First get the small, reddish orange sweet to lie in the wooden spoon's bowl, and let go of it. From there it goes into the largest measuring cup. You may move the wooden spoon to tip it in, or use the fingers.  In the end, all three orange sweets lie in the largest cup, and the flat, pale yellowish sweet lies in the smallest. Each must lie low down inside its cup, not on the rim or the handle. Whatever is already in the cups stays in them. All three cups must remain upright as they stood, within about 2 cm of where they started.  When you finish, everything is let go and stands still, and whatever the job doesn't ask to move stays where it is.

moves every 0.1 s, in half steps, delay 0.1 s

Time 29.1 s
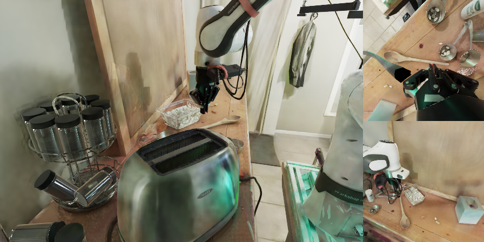C525 R519578436498600502420499440009e599456364

R442506453496508496491
R438508455496506493491
R435508455496508493491
R423508449496508493491
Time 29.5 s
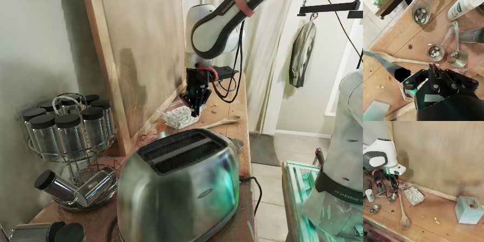C525 R510578428497600502420499440009e596456363

R419510445496508493491
R416512442496508493491
R431512451497508492491
R432520452497508492491
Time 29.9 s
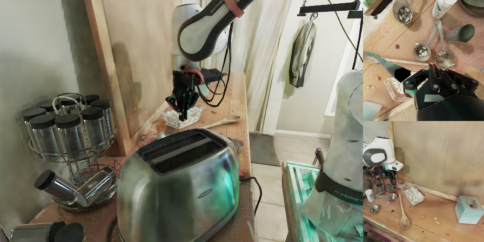C525 R498578420497600502420498441009e590457363

R433528454497508492491
R449526463496508493491
R463542477496508493491
R476552487497508494491
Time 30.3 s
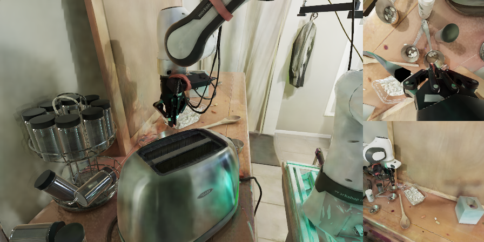C525 R490581413498600501419499441009e584458363

R484548496497508494491
R486550497499506496491
R486546497500506497491
R487542499500506497491
